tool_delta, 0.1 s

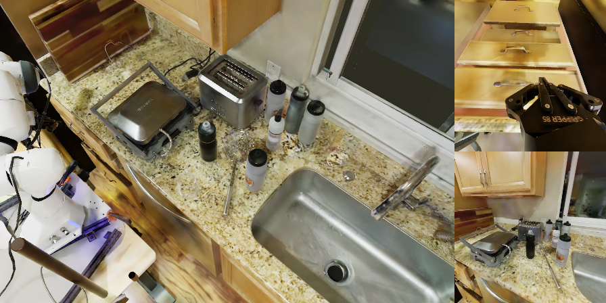R -840 1315 1001, 47 72 51, -75 1 67, 1. Camera 1436, -1 84 54, 100 1 0

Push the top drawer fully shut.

R496503501499497501501
